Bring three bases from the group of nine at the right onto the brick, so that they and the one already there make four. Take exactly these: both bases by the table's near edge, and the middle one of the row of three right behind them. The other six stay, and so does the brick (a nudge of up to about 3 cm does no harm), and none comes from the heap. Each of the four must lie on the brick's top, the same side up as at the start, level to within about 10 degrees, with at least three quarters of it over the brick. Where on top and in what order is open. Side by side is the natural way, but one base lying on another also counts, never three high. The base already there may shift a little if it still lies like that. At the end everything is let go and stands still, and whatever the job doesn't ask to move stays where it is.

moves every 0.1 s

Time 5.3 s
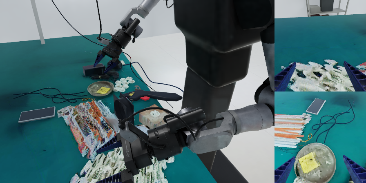C532 R445621501440559446434502575104e529526552 L470620346406529483482499598103e598581372

R504502502503502497500
R508504505505504494500
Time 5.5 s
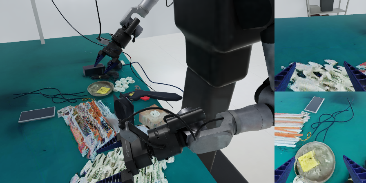C532 R445622502441562449436502577104e527524552 L470620346406529483482499598103e598581372

R524511510511506485500
R538518517516509478500
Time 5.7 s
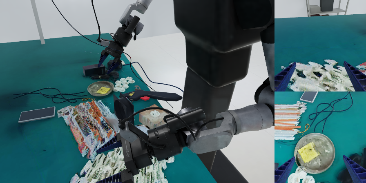C532 R451625505447574460442502581104e522516552 L470620346406529483482499598103e598581372

R548519520516504479500
R554521522514499481500
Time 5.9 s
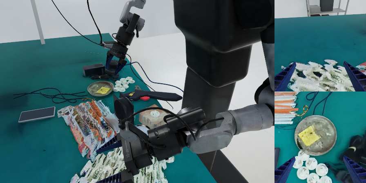C532 R458628508455583468444502583104e516509550 L470620346406529483482499598103e598581372

R550520524512496484500
R544517522510494487500
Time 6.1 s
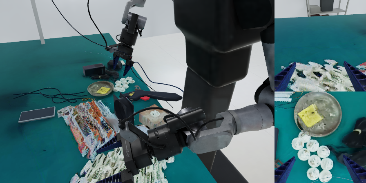C532 R471633515468592476440501580104e513506548 L470620346406529483482499598103e598581372

R534514519508495490500
R528511515507496491500
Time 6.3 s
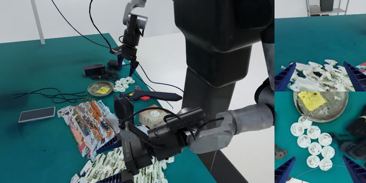C532 R478636519476595480437500578104e512506548 L470620346406529483482499598103e598581372

R518507510505497494500
R511505506503498496500
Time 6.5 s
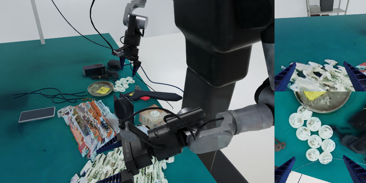C532 R481637521480597483436500577104e512506547 L470620346406529483482499598103e598581372

R506503502
R502501501
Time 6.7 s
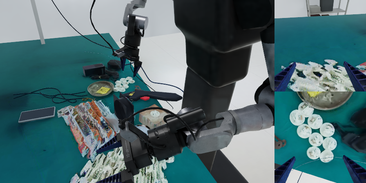C532 R482638521481597484435500576104e512506547 L470620346406529483482499598103e598581372

hold
hold
R500505501501499499500
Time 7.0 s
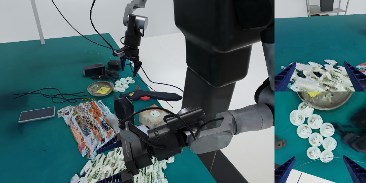C532 R482638521482597484435500576104e512507547 L470620346406529483482499598103e598581372

R501511501502498498500
R501520502503497497500
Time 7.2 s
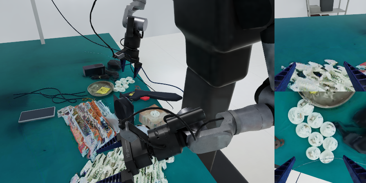C532 R483641521484598485434500575104e511510548 L470620346406529483482499598103e598581372

R502528503504496496500
R508522509502497497500
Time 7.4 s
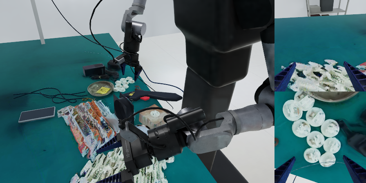C532 R483646522487598487431500573104e511515548 L470620346406529483482499598103e598581372

R515514515
R521507522
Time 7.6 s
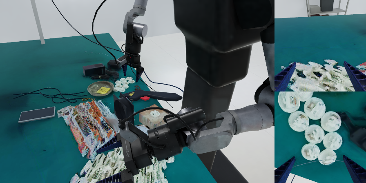C532 R485648524487598487431500572104e511516548 L470620346406529483482499598103e598581372

R524503522
R524500524
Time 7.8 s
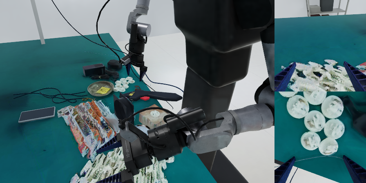C532 R492649530487598487431501572104e513515549 L470620346406529483482499598103e598581372

R524500523
R517500517
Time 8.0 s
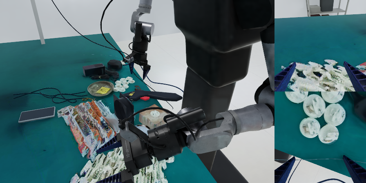C532 R496649534488598487431501572104e515514549 L470620346406529483482499598103e598581372

R511500512
R504499506
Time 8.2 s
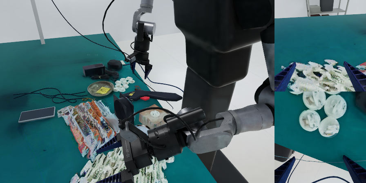C532 R498649536488598487431501572104e516513550 L470620346406529483482499598103e598581372

R501499503
hold
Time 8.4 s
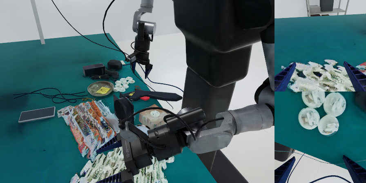C532 R498649536488598487431501572104e516513550 L470620346406529483482499598103e598581372

hold
hold
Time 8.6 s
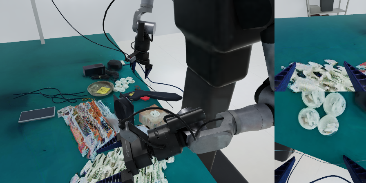C532 R498649536487598487431501572104e516513550 L470620346406529483482499598103e598581372

hold
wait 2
R493496497497495503460
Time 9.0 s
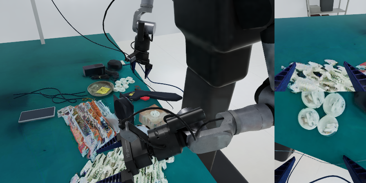C532 R498649536487598487431501572104e516513550 L470620346406529483482499598103e598581372

R486491495494490507460
R478491493490484509462
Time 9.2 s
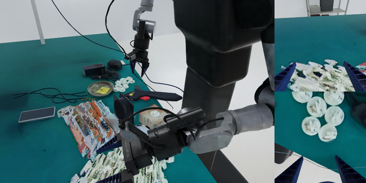C532 R494647533483596478423501564064e516512550 L470620346406529483482499598103e598581372

R475493490487480510481
R475497491488480509493
